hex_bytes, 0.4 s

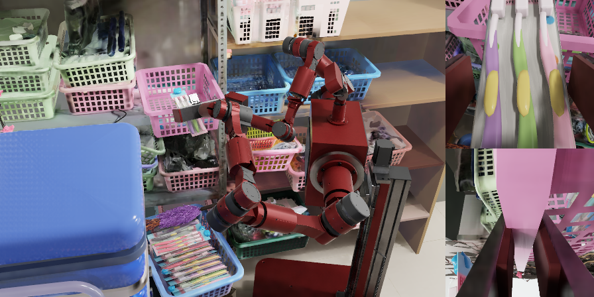R -42 889 1571, -84 0 55, 1 100 0, 11. L -114 825 1437, -37 47 80, 91 -1 42, 56. Camera 2012, 0 56 83, 100 0 0

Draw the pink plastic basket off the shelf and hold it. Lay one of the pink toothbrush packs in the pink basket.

800800800800800800FFFA4696FC588B67417A5D6E
